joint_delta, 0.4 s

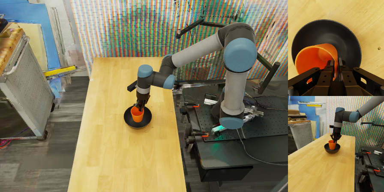R joints -198 -77 119 -134 -84 24, 522 1 109, 8 8 -99, -66 -74 -12, 6. Camera 542 789 1140, -3 -65 -76, -100 4 0

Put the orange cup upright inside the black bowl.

R498515508478501499494
